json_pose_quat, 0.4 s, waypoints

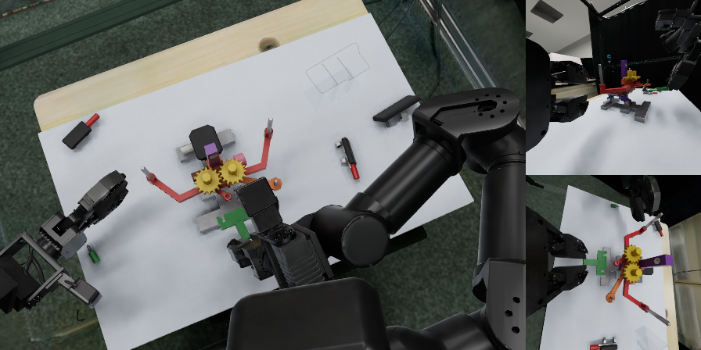R 276 0 102, 39 17 -90, 10 -99 -14, 16. L 464 179 118, 45 -88 -16, -3 17 -99, 26. Camera 131 40 1046, 25 -12 -96, -39 -92 1
{"right": {"position": [0.276, 0.000, 0.102], "rotation": [0.079, -0.975, -0.035, -0.205], "gripper": 0.016}, "left": {"position": [0.464, 0.179, 0.118], "rotation": [0.166, -0.159, 0.745, -0.626], "gripper": 0.026}}

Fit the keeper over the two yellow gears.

{"right": {"position": [0.298, 0.005, 0.092], "rotation": [0.008, -0.965, 0.002, -0.261], "gripper": 0.000}, "left": {"position": [0.464, 0.180, 0.117], "rotation": [0.164, -0.160, 0.749, -0.621]}}
